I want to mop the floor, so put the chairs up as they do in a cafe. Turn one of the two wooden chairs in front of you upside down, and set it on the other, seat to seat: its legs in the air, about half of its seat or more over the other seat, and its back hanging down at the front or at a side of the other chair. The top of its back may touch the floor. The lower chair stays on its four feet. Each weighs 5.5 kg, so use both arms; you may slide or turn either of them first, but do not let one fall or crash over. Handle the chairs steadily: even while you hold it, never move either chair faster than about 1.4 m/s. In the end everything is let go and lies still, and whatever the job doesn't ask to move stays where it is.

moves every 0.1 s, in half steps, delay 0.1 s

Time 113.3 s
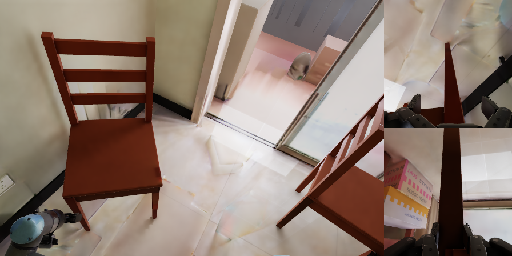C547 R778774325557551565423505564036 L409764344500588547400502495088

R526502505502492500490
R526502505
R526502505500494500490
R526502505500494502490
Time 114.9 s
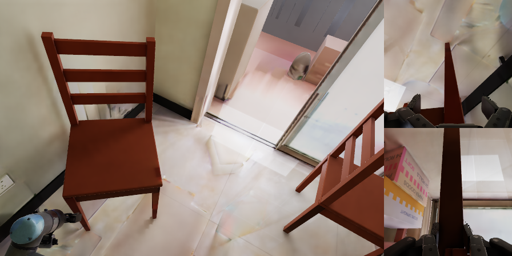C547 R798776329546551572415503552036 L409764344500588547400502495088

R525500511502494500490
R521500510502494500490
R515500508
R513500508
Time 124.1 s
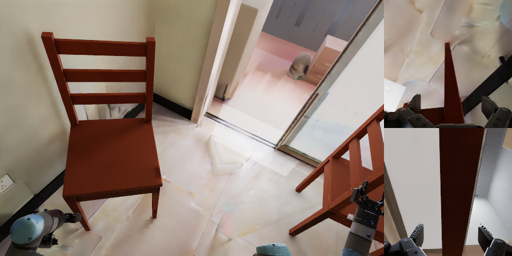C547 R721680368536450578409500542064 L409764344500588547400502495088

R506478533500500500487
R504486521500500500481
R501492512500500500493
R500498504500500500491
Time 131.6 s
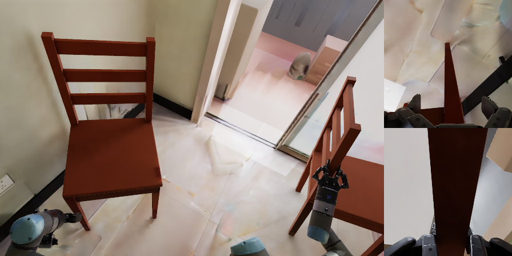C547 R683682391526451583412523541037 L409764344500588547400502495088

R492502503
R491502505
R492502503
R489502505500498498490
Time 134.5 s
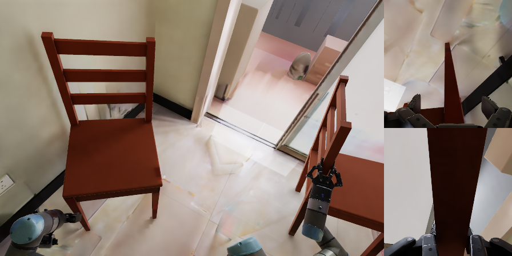C547 R678683393524451584412526540037 L409764344500588547400502495088

R487506507498500498490
R479508512
R475510511496500496490
R470512515
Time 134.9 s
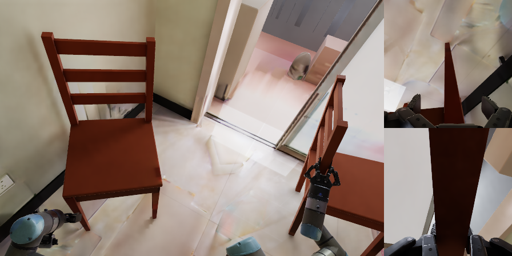C547 R675684394524452584413528541037 L409764344500588547400502495088

R468512515496500496490
R474510513
R474510513496498496490
R474510513
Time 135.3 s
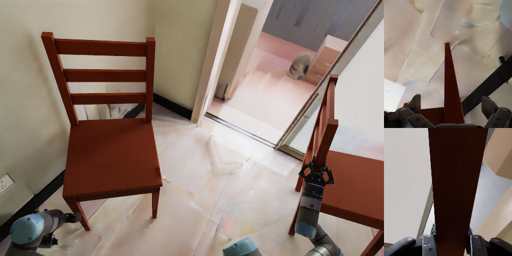C547 R670685396523452585414530540037 L409764344500588547400502495088

R476510513498498496490
R477510511498500496490
R477510511
R475510511496500496490
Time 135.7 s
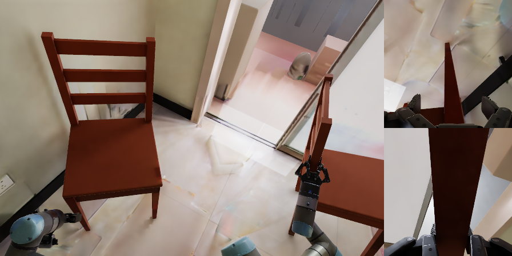C547 R666687398521452585415534540037 L409764344500588547400502495088

R477510511
R475510511496500496490
R475510511
R477510511498500496490
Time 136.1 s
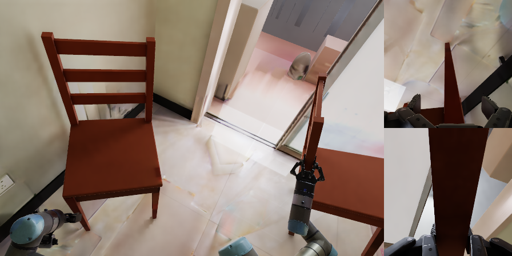C547 R661689400520453586415536539037 L409764344500588547400502495088

R477510511498500496490
R477510511
R477512511496498498490
R477512511498498498490
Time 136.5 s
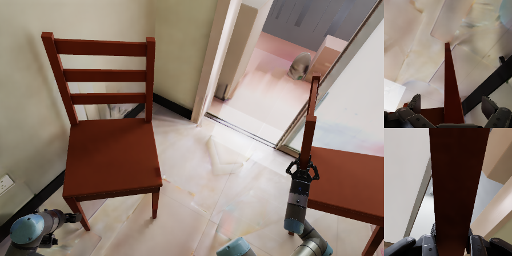C547 R658690402519453586416538539037 L409764344500588547400502495088

R477512511498498496490
R477512511498500496490
R477512511
R477512511496500498490
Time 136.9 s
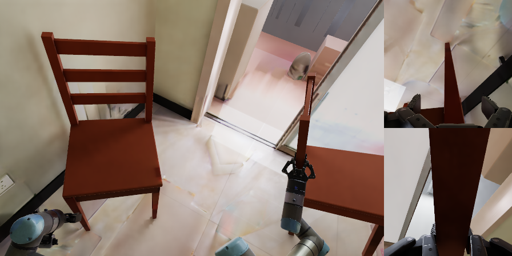C547 R653692404517454587417541538037 L409764344500588547400502495088

R479510510498500498490
R477512511496500496490
R477512509
R479512510498500496490
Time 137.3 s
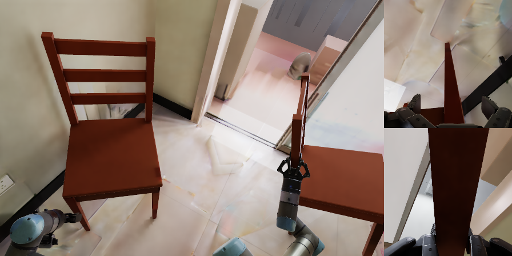C547 R649694406516455588418543538037 L409764344500588547400502495088

R479512510498500496490
R479512512
R479512512498500498490
R477514511498500498490
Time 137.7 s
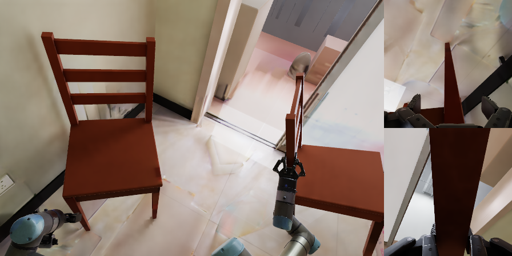C547 R646696408516455588419545538037 L409764344500588547400502495088

R479514510
R481514508496500496490
R481514508
R479514510496500496490
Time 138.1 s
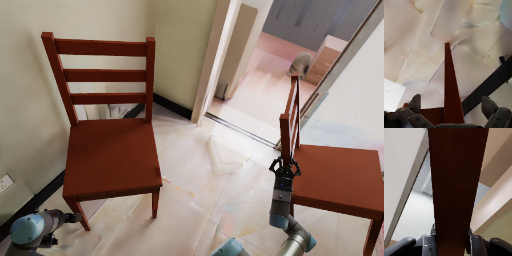C547 R641699410514456589420548537037 L409764344500588547400502495088

R479514512
R479512512498500496490
R479514510
R481514510498500496490
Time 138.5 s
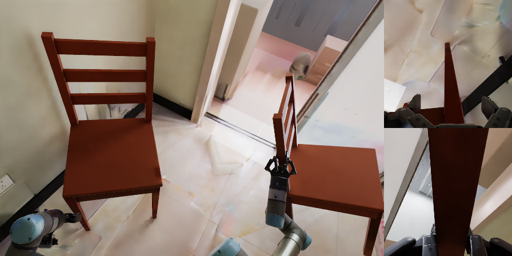C547 R638701412513457589421550536037 L409764344500588547400502495088

R481516508498500496490
R483516508
R483516510498500496490
R481516512496502496490
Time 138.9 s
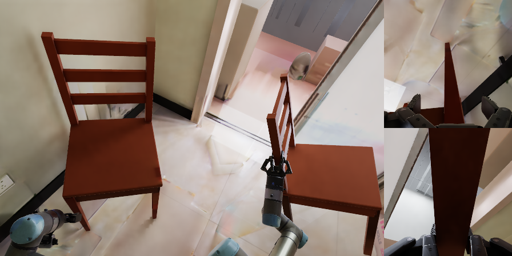C547 R634703413512457589422552536037 L409764344500588547400502495088

R483516512
R483516510
R483516510498500498490
R483516510
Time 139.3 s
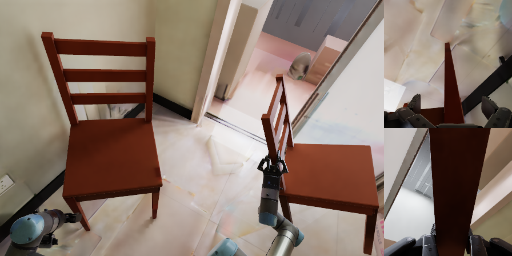C547 R630706415512458590424554535037 L409764344500588547400502495088

R483516510498500496490
R483518510498500498490
R483518510498500496490
R485516508
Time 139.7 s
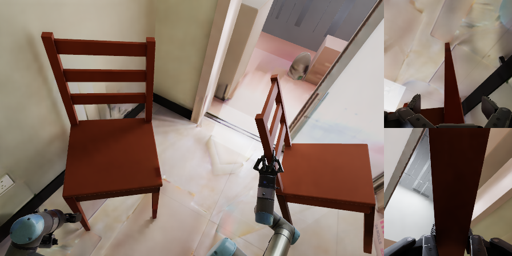C547 R626708417510458590425557534037 L409764344500588547400502495088

R487514509498502498490
R485516508496502498490
R491512507
R493510505
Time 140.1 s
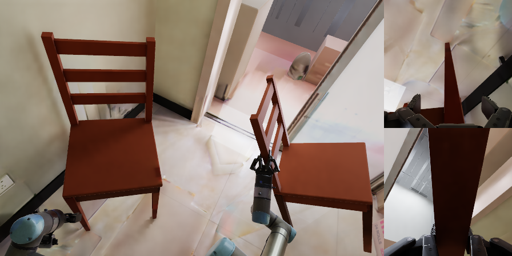C547 R623711418509459591427559534037 L409764344500588547400502495088

R493510505498500500490
R491512505
R491510505498500498490
R493510505
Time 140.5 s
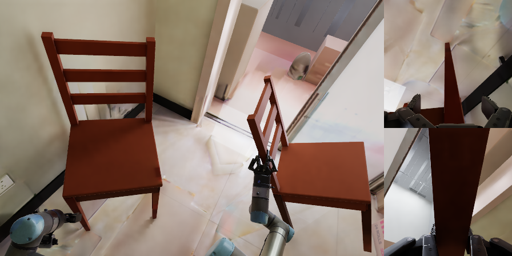C547 R621712419509460591427560533037 L409764344500588547400502495088

R495508506
R498508504
R498506504500500498490
R498506504
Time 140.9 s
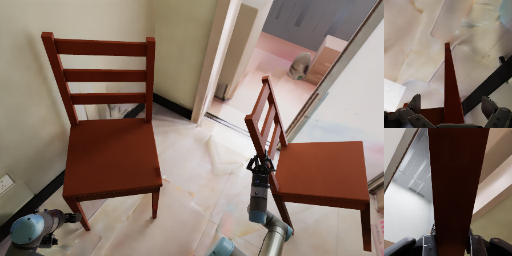C547 R620713419508460591427560533037 L409764344500588547400502495088

R498506504
R500506504
R500506502
R500506502
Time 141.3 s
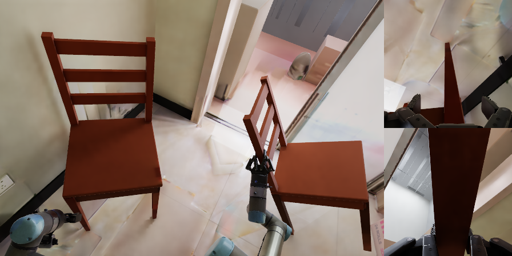C547 R619714420508460591428561533037 L409764344500588547400502495088

R500506502498502500490
R500504502
R500504502
R502504502
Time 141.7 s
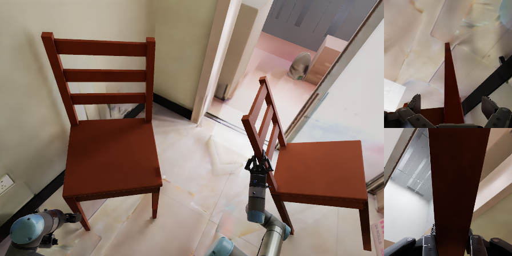C547 R618715420508460591428562533037 L409764344500588547400502495088

R500504502
R500504502
R500504502
R500504502498500498490
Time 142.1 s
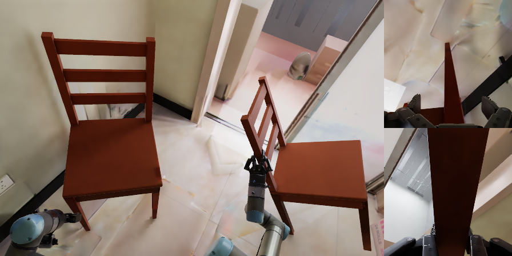C547 R618715421508461592428562533037 L409764344500588547400502495088

R502504502
R502504500
R504502498
R506500499
